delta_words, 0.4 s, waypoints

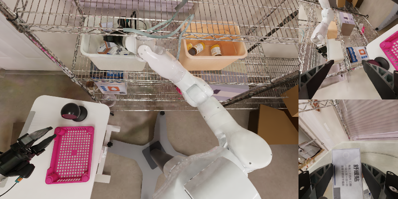R -154 534 495, -70 38 60, 72 40 57, 62. L -356 582 24, 58 40 71, -26 92 -30, 83. Camera 876, 8 95 29, 100 -8 0

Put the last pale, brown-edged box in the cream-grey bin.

R left 20 down 44 away 1 tipnear 3 ccw 6 tipright 13 close 40 L right 0 tipaway 0 open 1
